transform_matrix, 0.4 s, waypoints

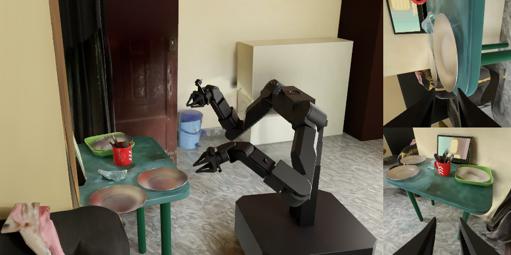R 577 -219 180, 80 53 -28, 56 -83 0, 31. L 633 279 58, 93 4 -37, -37 -2 -93, 30. Base. Camera 926 1825 813, -16 -93 -34, -99 17 0
right matrix: 0.235 0.558 0.796 0.577 0.160 -0.830 0.535 -0.219 0.959 0.001 -0.284 0.180; gripper: 0.031
left matrix: 0.041 -0.370 0.928 0.633 -0.999 -0.016 0.038 0.279 0.001 -0.929 -0.371 0.058; gripper: 0.030
base: 0.000 0.000 0.000

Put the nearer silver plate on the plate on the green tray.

right matrix: 0.235 0.557 0.796 0.577 0.159 -0.830 0.534 -0.219 0.959 0.001 -0.284 0.180; gripper: 0.030
left matrix: 0.024 -0.374 0.927 0.670 -1.000 -0.013 0.021 0.277 0.004 -0.927 -0.374 0.026
